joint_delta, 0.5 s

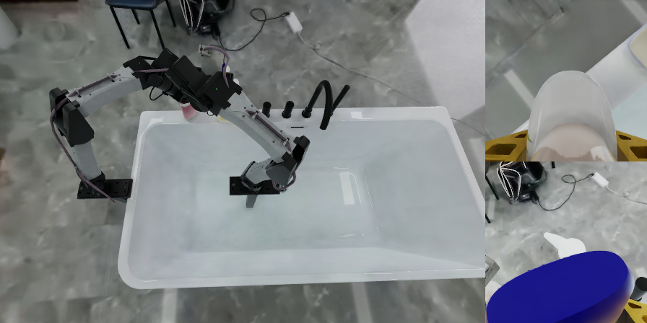R joints 53 70 89 -70 52 46, 258 -184 839, 87 -16 -48, -20 -98 -4, 53. L joints -46 115 104 -53 -4 -5, 352 -32 629, 37 -27 -89, -63 -77 -3, 39. Camera -235 -241 1383, 35 -2 -94, -3 -100 1

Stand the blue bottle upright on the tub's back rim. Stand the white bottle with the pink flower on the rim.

R507516500495550504459 L500493486512516498461
